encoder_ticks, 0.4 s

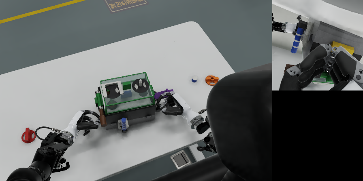R joints 6 -12 48 72 -74 -25 12, 443 -111 84, 53 81 26, 84 -54 -3, 0, tips -66 121 182, -75 150 201, -73 119 151, -92 124 140, -112 129 130. L joints -58 19 25 -49 4 -3 -25, 470 104 73, 4 -100 -4, 94 5 -34, 0, tips 49 124 183, 52 161 193, 53 126 143, 74 131 135, 94 134 126. Camera -26 173 968, 51 -22 -83, -39 -92 0
2115,1915,2595,2868,1208,1759,2188,0,-66,121,182,-75,150,201,-73,119,151,-92,124,140,-112,129,130,1392,2267,2328,1495,2091,2011,1768,0,49,124,183,52,161,193,53,126,143,74,131,135,94,134,126

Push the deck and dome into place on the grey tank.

2121,1927,2589,2865,1201,1750,2181,0,-66,121,183,-75,151,201,-73,119,151,-92,124,140,-112,129,130,1388,2262,2325,1478,2090,2029,1776,0,49,124,183,52,161,193,53,126,143,74,131,135,94,134,126
